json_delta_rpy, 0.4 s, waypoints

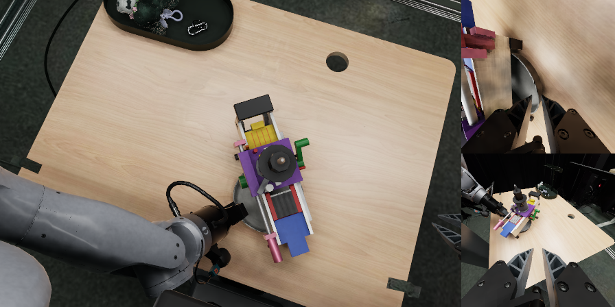R 302 -250 202, 31 70 -64, 92 -40 1, 14. L 255 70 23, 59 -32 -74, -45 63 -63, 15. Camera 93 23 937, 27 9 -96, 33 -95 0

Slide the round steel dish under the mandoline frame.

{"right": {"position": {"x": -0.1, "y": 0.7, "z": -0.4}}, "left": {"position": {"x": 5.5, "y": -7.0, "z": 0.2}, "rotation": {"roll": -5.7, "pitch": -3.5, "yaw": 0.3}, "grip": 0.21}}
